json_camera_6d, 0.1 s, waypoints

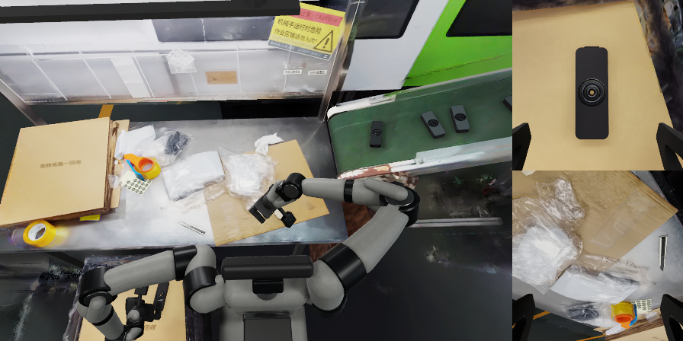R 24 131 1090, -28 26 92, -64 67 -38, 89. L -422 521 1173, 7 -1 100, 99 8 -7, 89. Camera 1290, -1 -51 -86
{"right": {"position": [0.024, 0.131, 1.090], "rotation": [0.715, 0.699, 0.024, -0.639, 0.667, -0.383], "gripper": 0.089}, "left": {"position": [-0.422, 0.521, 1.173], "rotation": [0.083, -0.996, -0.018, 0.994, 0.084, -0.068], "gripper": 0.089}}

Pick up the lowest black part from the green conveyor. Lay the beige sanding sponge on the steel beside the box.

{"right": {"position": [0.050, 0.107, 1.080], "rotation": [0.715, 0.699, 0.024, -0.639, 0.667, -0.383], "gripper": 0.090}, "left": {"position": [-0.395, 0.478, 1.167], "rotation": [0.182, -0.983, -0.006, 0.977, 0.182, -0.110], "gripper": 0.090}}
